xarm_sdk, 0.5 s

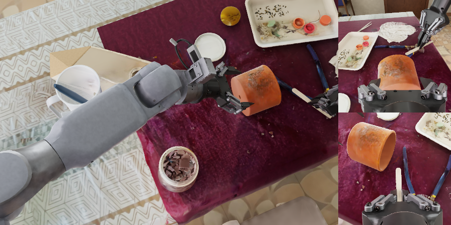R 354 -505 85, 36 17 -92, 38 -92 -2, 10. L 444 -353 120, -7 -79 -61, -100 9 0, 88. Camera 154 -20 1065, 30 -13 -94, -39 -92 0
right.set_servo_cartesian([353.6, -505.4, 85.0, -179.0, -23.5, 22.1])
right.set_gripper_position(98)
left.set_servo_cartesian([443.5, -352.6, 119.6, -179.7, -52.2, -95.2])
left.set_gripper_position(835)

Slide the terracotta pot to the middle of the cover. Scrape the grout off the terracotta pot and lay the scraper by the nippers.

right.set_servo_cartesian([348.1, -511.3, 54.7, -179.3, -27.1, 25.3])
right.set_gripper_position(0)
left.set_servo_cartesian([444.3, -344.3, 128.7, -179.7, -52.3, -95.1])
left.set_gripper_position(834)
